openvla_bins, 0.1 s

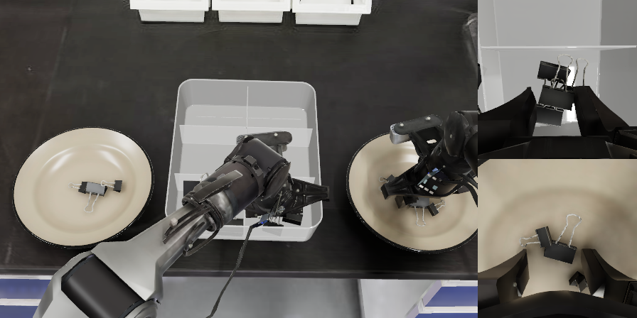R 299 62 924, -4 40 91, -97 21 -14, 53. L 64 79 917, 19 31 93, 98 -6 -18, 33. Camera 853, 1 -53 -84

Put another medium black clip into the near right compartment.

128 128 128 128 128 128 153 128 128 128 128 128 129 88
